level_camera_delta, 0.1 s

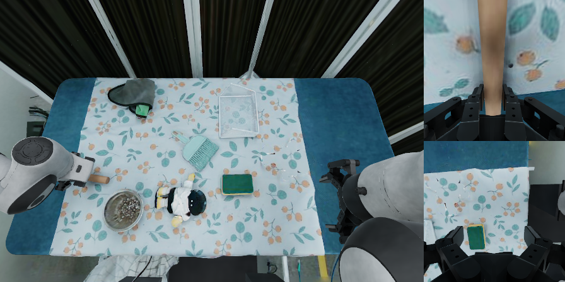R 246 439 37, 0 100 1, -6 1 -100, 85. L -499 723 161, -34 94 5, -17 -1 -99, 25. Camera 746, 0 93 37, 100 0 0

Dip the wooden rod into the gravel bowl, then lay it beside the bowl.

L500500501500500500480
